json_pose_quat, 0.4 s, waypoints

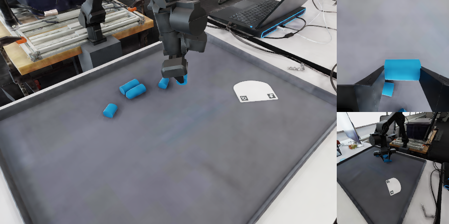R 467 28 70, 19 17 -97, 69 -73 0, 45. Camera 842 -363 466, -52 47 -71, 66 75 1
{"arm": {"position": [0.467, 0.028, 0.070], "rotation": [0.046, -0.921, -0.367, -0.120], "gripper": 0.045}}

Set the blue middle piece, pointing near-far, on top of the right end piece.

{"arm": {"position": [0.397, -0.056, 0.069], "rotation": [0.079, -0.783, -0.610, -0.089]}}
